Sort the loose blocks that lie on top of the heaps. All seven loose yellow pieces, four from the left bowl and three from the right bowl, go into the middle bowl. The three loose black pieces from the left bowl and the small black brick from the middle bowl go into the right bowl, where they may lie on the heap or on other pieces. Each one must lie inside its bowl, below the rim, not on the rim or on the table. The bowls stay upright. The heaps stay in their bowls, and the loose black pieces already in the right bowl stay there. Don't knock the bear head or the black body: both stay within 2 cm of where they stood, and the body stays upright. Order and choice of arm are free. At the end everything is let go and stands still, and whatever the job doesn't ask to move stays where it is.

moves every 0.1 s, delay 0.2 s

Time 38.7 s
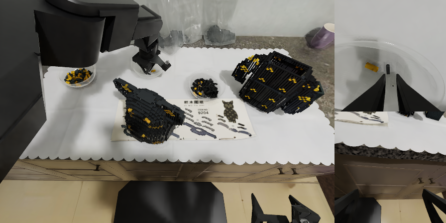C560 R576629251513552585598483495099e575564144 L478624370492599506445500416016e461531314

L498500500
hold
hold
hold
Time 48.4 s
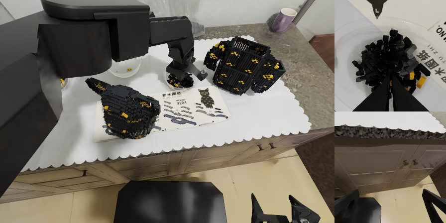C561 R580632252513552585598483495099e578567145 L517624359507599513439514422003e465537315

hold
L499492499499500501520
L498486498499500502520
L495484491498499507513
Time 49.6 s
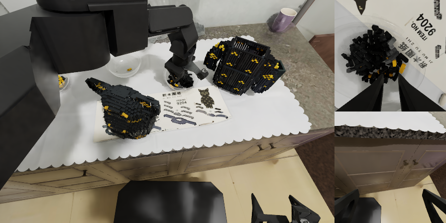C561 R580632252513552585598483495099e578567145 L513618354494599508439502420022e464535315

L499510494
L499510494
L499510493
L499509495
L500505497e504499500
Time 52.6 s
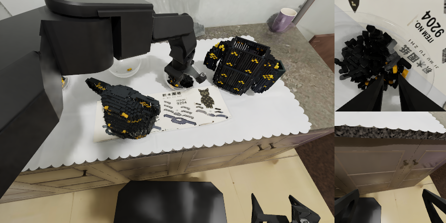C561 R580632252513552585598483495099e578567145 L512623355493599508439502420022e467536315

L502510492
L501507494
L501502498
hold
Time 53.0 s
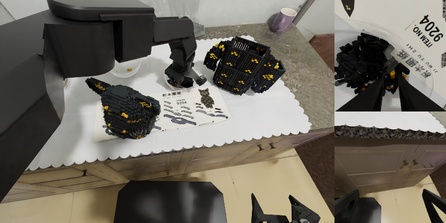C561 R580632252513552585598483495099e578567145 L513626353493600506439501421022e467537315

hold
L500500500
L501501499
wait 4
L500500500499499500483
L500500500500499500483
L500500500500500500494
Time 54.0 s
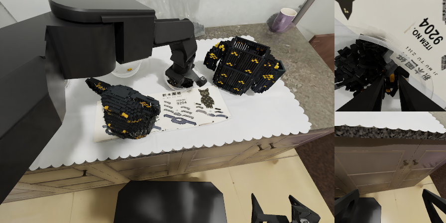C561 R580632252513552585598483495099e578567145 L513626353493600506440501420012e468538315

L500500498499500500506
hold
hold
hold
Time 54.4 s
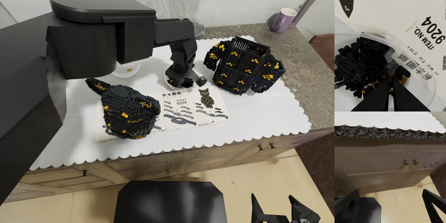C561 R580632252513552585598483495099e578567145 L513626353492599507440501420005e468538315

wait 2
L501492500
L501485499
L498471502502499499500
L497459503502497498500
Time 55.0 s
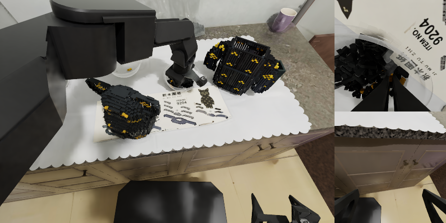C561 R580632252513552585598483495099e578567145 L513626352491599505441499420005e466537315

L471458517505493498500
L451463527507490498500
L436479525506487497500
L436488523506487497500
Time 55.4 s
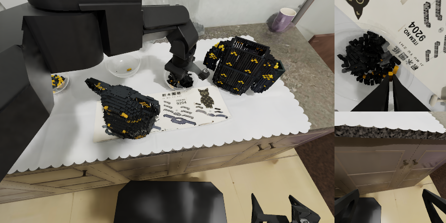C561 R580632252514552585598483495099e578567145 L507615353493600506448502415005e456534315

L439491521505486497500
L442491521506485496500
L440492522506485496500
L437493521505485497500
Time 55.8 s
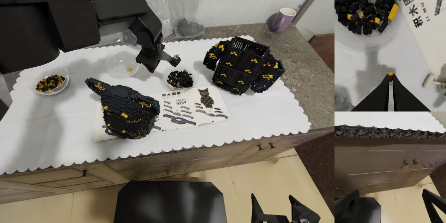C561 R580632252513552585598483495099e578567145 L485613361496599511464508407005e438532313

L440499522505486498500
L443507524505487498500
L457522518503488498500
L469533514502489499500
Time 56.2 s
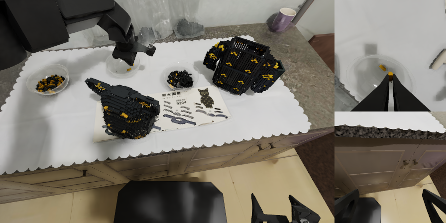C561 R580632252513552585598483495099e578567145 L462613371500598518483517403005e425532310

L483534508500493500500
L490528507500495501500
L500515506
L499508503
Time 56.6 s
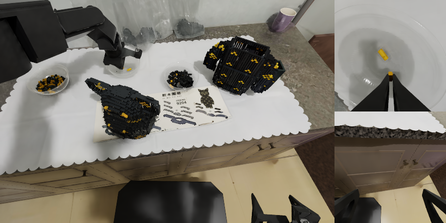C561 R580632252513552585598483495099e578567145 L453626375499598519495519402005e426537309

L495503502
L495501502
L498500501
L498500501
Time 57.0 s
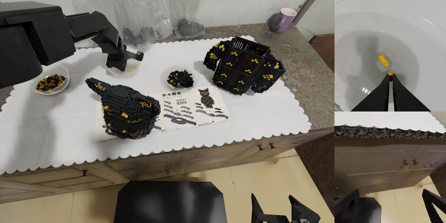C561 R580632252513552585598483495099e578567145 L453628375499598519496519402005e429539310

hold
hold
hold
hold
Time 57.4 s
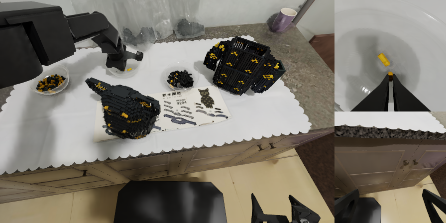C561 R580632252513552585598483495099e578567145 L453628376499598519496519402005e429539310

hold
L500492499500500500518
L500485497500500500518
L500470494500498498512
L496457493500496497500
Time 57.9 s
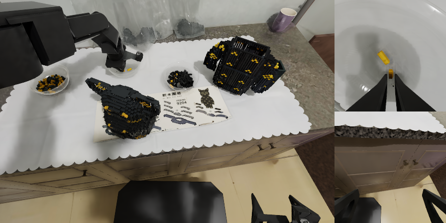C561 R580632252513552585598483495099e578567145 L454628375496598519495518402021e426538309

L473453490501492497500
L459454487501489497500
L444471481499487498500
L440484480498485498500
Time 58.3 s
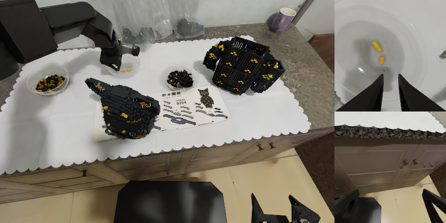C561 R580632252513552585598483495099e578567145 L446616368497599514507514401022e415535304

L442490479497484497500
L441492477497484497500
L438494476497483497500
L437497474496482498500
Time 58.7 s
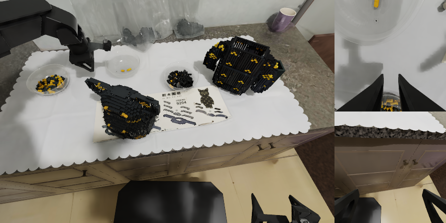C561 R580632252513552585598483495099e578567145 L423612360497600508529509405022e399532294

L438499474496484498500
L437499476497485499500
L446507480497487499500
L455516483498490499500
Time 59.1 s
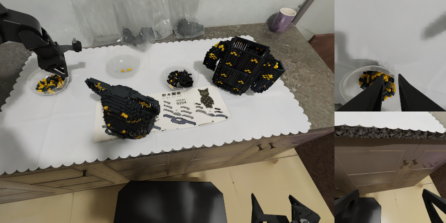C561 R580632252513552585598483495099e578567145 L403612352499600503545504411022e391530286

L473523489498493500500
L486524493499495500500
L495517497
L502510500
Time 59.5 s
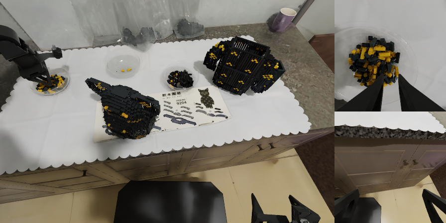C561 R580632252513552585598483495099e578567145 L388618347500600501556501417022e388532283

L501503502
L499500500
L498499499
hold
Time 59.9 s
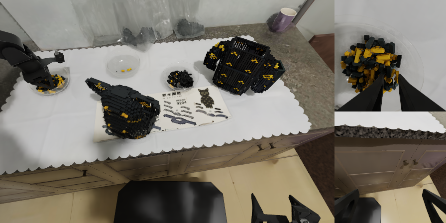C561 R580632252513552585598483495099e578567145 L388622347500600501557500418022e390534284

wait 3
L498502500
L497504501
L496508500
L500510501
L502509500
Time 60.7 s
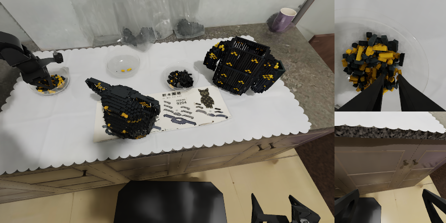C561 R580632252513552585598483495099e578567145 L386623347500600502558501418022e390535285

L502506500
L500503500
hold
hold
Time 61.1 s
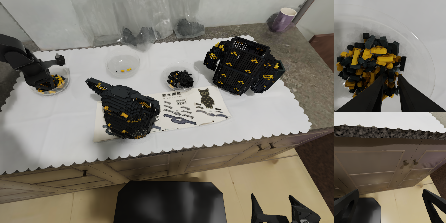C561 R580632252513552585598483495099e578567145 L386625347500600501557501418022e391536286

L502501501
L502501501
hold
hold
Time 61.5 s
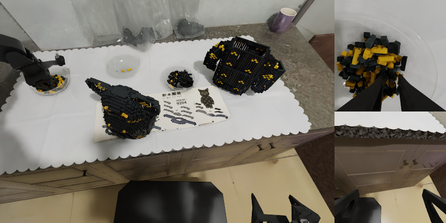C561 R580632252513552585598483495099e578567145 L387626348500600501557501418022e391536286

hold
hold
L500499500499500500483
L500499500499500500483
L501499501500500500494
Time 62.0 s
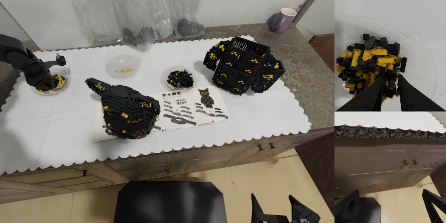C561 R580632252513552585598483495099e578567145 L387626347500600500557500418012e392536286

hold
hold
hold
hold
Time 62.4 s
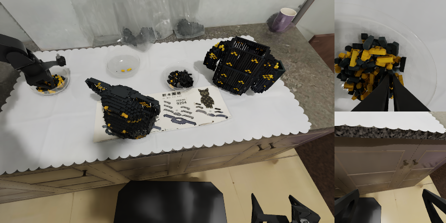C561 R580632252513552585598483495099e578567145 L387626347500600500557500418005e392536286

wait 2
L499491501
L499483501
L507469503
L512456506503500499500
L533459511505500499500
L558470513505501499500
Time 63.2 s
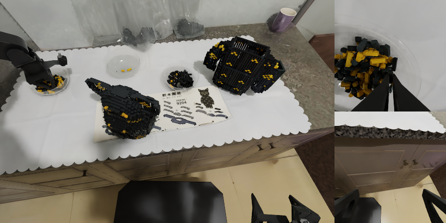C561 R580632252513552585598483495099e578567145 L389622345499600496557497418005e391535285

L580485511504505498500
L589490513504505497500
L590493512503504497500
L589495511503504497500
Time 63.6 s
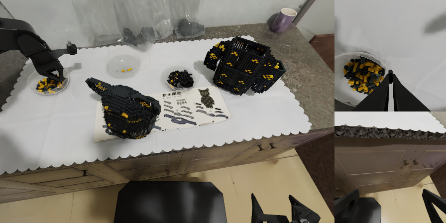C561 R580632252513552585598483495099e578567145 L410613349497600501561503421005e389532284

L586494510503504497500
L584496508503503498500
L584498507503502498500
L584499506502502498500
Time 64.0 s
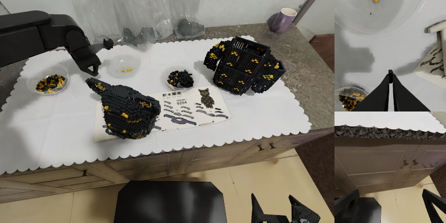C561 R580632252513552585598483495099e578567145 L438611353497600505561506421005e397535291

L583500506502503498500e547503532
L581499507502502499500e551500532
L577497507502502501500
L578489515504501499500
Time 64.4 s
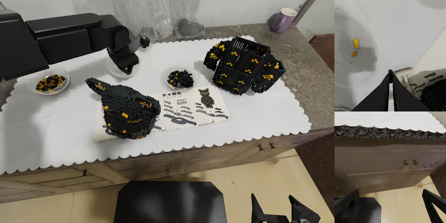C561 R580632252513552585598483495099e578567145 L470613355499600507561507421005e414539303

L572491517504499499500
L567495516503498500500e563493519
L550508516e555496513
L534519517503499501500
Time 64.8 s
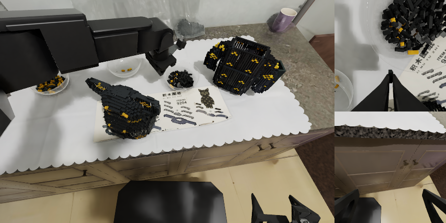C561 R580632252513552585598483495099e578567145 L504614356500600509560507421005e439541312

L511526515502497501500
L499530510501497501500
L492527504
L494516502
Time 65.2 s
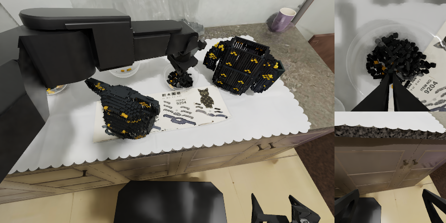C561 R580632252513552585598483495099e578567145 L516621361501599513560510421005e454543314

L498504503
L500501502
L501500501
hold
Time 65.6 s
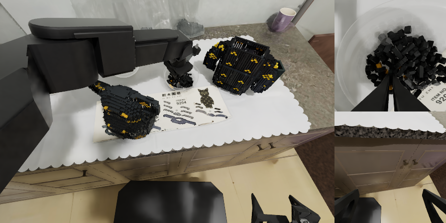C561 R580632252513552585598483495099e578567145 L513625361499599512562510422005e455545313

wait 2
L501494500500500499514
L501487499500500498514
L498481506500501491509
L498477512501502485500
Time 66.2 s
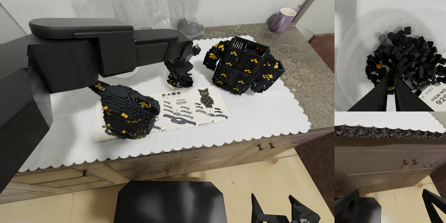C561 R580632252513552585598483495099e578567145 L513625361499599512561510422013e454545313

L487488520501499489500
L486499520501498494500
L493502514501497497500
L498501507
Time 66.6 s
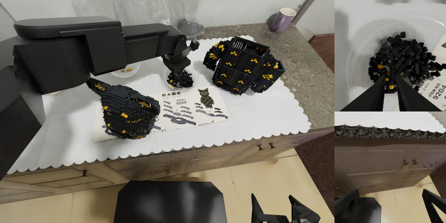C561 R580632252513552585598483495099e578567145 L512622365514598512559501420018e449545313

L502499502
L502499501
L501498500
L501498501
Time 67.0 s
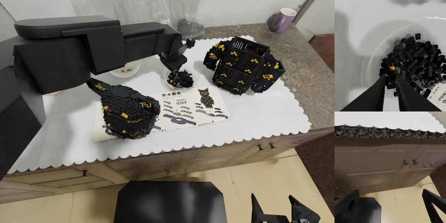C561 R580632252513552585598483495099e578567145 L511622367515598513561501421018e449545313

L502498500
L502498500
L502498500
hold
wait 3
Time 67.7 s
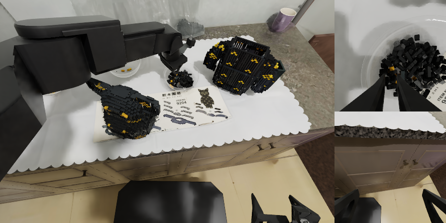C561 R580632252513552585598483495099e578567145 L512622367515598513561501421018e450545313

hold
L501502500
L502504500
L502508500
L501512500
L499512499
L498509500
L497505500
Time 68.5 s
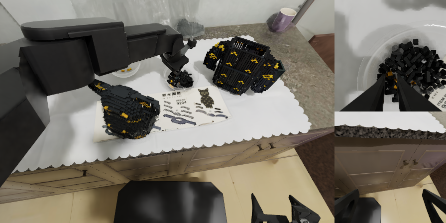C561 R580632252513552585598483495099e578567145 L514624367517598512561500421018e451546313

L498503500
L498503499
L498503499
L498503499
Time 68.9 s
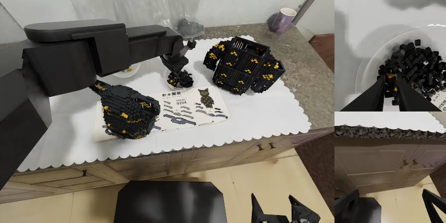C561 R580632252513552585598483495099e578567145 L513625367517598512561500421018e452547313

L498503499
L499502499
hold
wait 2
L500500500500500500488
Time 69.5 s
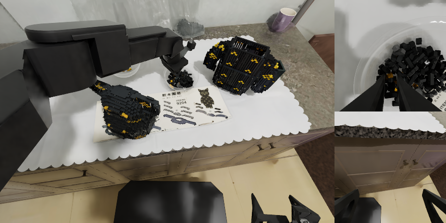C561 R580632252513552585598483495099e578567145 L513626367516598512561500421018e452547313

L500500500500500500488
hold
hold
hold
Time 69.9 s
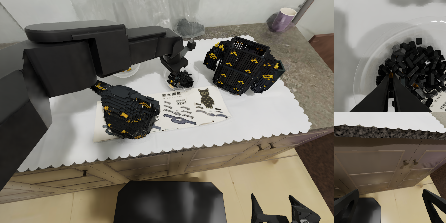C561 R580632252513552585598483495099e578567145 L513626367516598512561500421006e452547313

hold
L500499500500500500506
hold
L499492499
L497484498
L492469497501498500500
L485457499502496500500
L462455508504492499500
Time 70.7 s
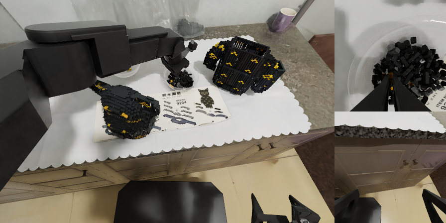C561 R580632252513552585598483495099e578567145 L513625364514598511562500421006e449546313

L447459513506489499500
L434475512505486501500
L432485511504485501500
L435487512504485501500
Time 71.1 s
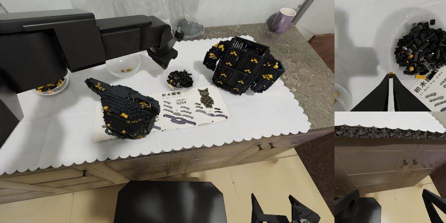C561 R580632252513552585598483495099e578567145 L497615367511598516572504430006e436542311

L434488512505484501500
L435495513505484501500
L438500514505486501500
L455516514503488501500
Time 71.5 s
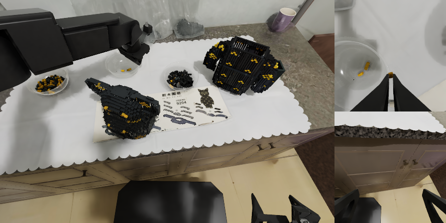C561 R580632252513552585598483495099e578567145 L468613372503597524586510451006e420541306

L467532513501489501500
L480536510500492501500
L492529509500495500500
L500515507
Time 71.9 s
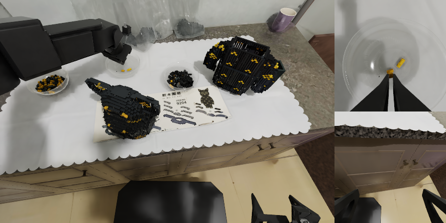C561 R580632252513552585598483495099e578567145 L454621377498596528592512463006e416543304

L498507505
L496501503
L498499502
L501498501
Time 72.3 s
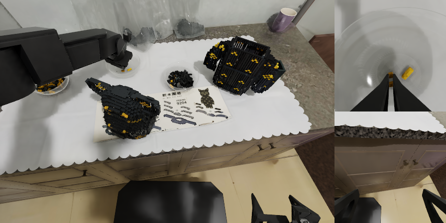C561 R580632252513552585598483495099e578567145 L453628379497596528593513465006e421547305

L501498501
L501498501
L501498501
L501498501
L501498501
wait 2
L501492498500500500514
L501485496500500500513
L499469492500499499509
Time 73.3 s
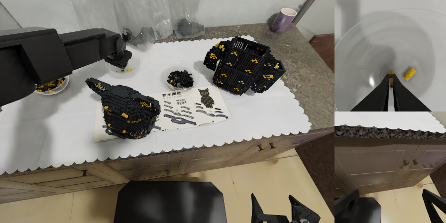C561 R580632252513552585598483495099e578567145 L453628379497596527593512466009e420546304

L494457489501497499500
L469452488502493498500
L455454485502492497500
L438473481501489498500
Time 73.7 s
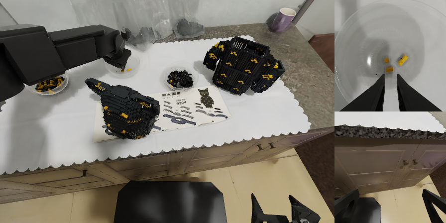C561 R580632252513552585598483495099e578567145 L451618374497597525595510470018e412543300

L431486481500487497500
L432492481499487497500
L431495480499486497500
L430500476498486497500
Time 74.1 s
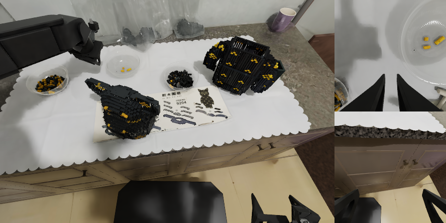C561 R580632252513552585598483495099e578567145 L429611368496597525599507485018e398538291

L427502476498485498500
L426500478499485498500
L427499479499486498500
L437508483498489499500
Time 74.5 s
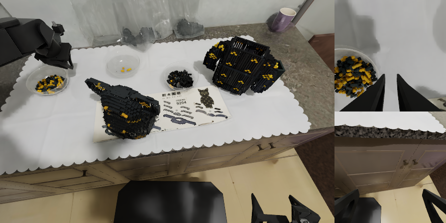C561 R580632252513552585598483495099e578567145 L404611361497598522600502502018e387536281

L446516488499491500500
L466523493499493500500
L481525497498495500500
L495518501
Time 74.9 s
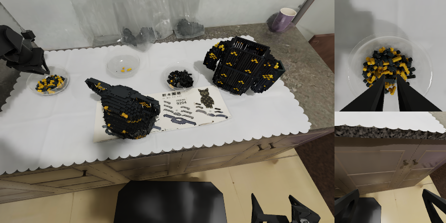C561 R580632252513552585598483495099e578567145 L380616356496598521599501516018e384536276

L502512503
L500504500
L496501498
L497500498
